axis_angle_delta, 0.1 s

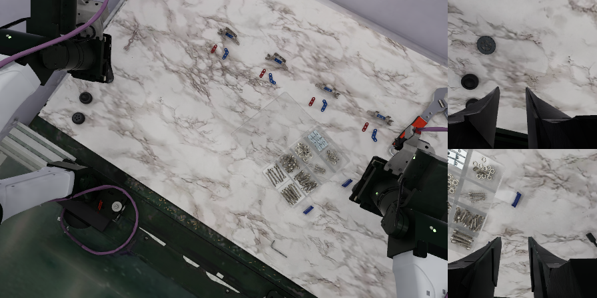R 332 -252 125, 46 6 -89, 13 -99 0, 30. L 262 394 123, 44 14 -89, 32 -95 0, 29. Camera 149 -12 770, 15 10 -98, 52 -85 -1

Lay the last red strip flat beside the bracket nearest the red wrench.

right position: -0.5 -0.2 -0.2; rotation: 0.03 0.40 0.92 1.5; gripper: 3.0
left position: 0.0 0.0 0.0; rotation: -0.20 0.98 -0.01 0.1; gripper: 3.0
